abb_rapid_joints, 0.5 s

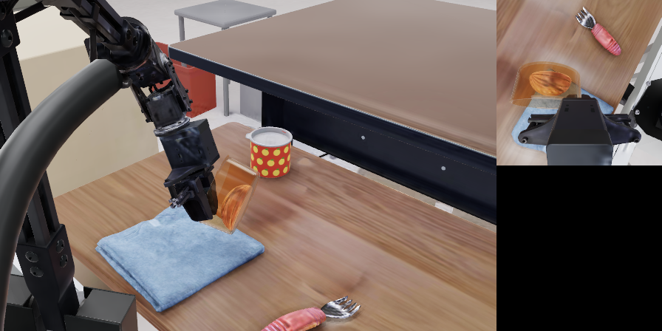R joints 31 -7 41 -23 63 106, 206 61 89, 6 -35 -94, -90 -42 10, 7. Camera -120 -294 418, 65 57 -50, 66 -75 0
MoveAbsJ [31.0,-7.5,41.2,-23.5,62.6,105.9], vmax, fine, tool0;
g_MoveTo 6.7;

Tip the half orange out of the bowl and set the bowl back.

MoveAbsJ [51.7,10.2,41.3,-45.0,80.6,141.4], vmax, fine, tool0;
g_MoveTo 0.0;
